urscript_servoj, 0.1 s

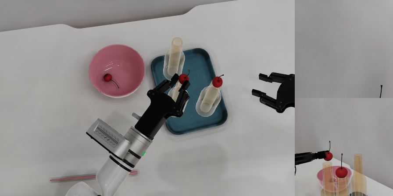R joints 45 77 -56 49 -86 -94 21, 374 -253 194, 58 75 -31, 79 -61 0, 35. L joints -40 -122 1 -33 102 73 -12, 405 -67 223, 67 -72 17, -74 -62 27, 23. Camera 120 57 1033, 31 -6 -95, -18 -98 0
servoj([0.7823, 1.3443, -0.9697, 0.8557, -1.5006, -1.6413, 0.3708]) # right
rq_move(110) # right
servoj([-0.6951, -2.1345, 0.0225, -0.5795, 1.7773, 1.2680, -0.2025]) # left
rq_move(162) # left

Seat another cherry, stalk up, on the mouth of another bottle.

rq_move(115) # right
servoj([-0.6777, -2.1727, 0.0316, -0.5094, 1.7834, 1.2880, -0.2362]) # left
rq_move(177) # left
